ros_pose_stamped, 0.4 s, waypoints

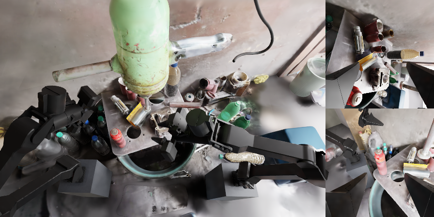R 116 10 243, 23 86 -46, 94 -33 -14, 58. L 211 251 256, 70 -36 -61, 36 -56 75, 76. Camera -126 1 835, 50 -1 -87, 2 -100 2
right_pose: {position: {x: 0.1161, y: 0.0097, z: 0.2429}, orientation: {x: -0.718, y: -0.466, z: -0.385, w: 0.347}}
right_gripper: {position: 0.0579}
left_pose: {position: {x: 0.2112, y: 0.2515, z: 0.2555}, orientation: {x: 0.834, y: 0.332, z: 0.289, w: 0.334}}
left_gripper: {position: 0.0762}

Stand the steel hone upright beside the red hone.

right_pose: {position: {x: 0.0876, y: 0.0394, z: 0.2644}, orientation: {x: -0.660, y: -0.466, z: -0.417, w: 0.416}}
right_gripper: {position: 0.0639}
left_pose: {position: {x: 0.2113, y: 0.2516, z: 0.2557}, orientation: {x: 0.834, y: 0.332, z: 0.290, w: 0.334}}
left_gripper: {position: 0.0759}
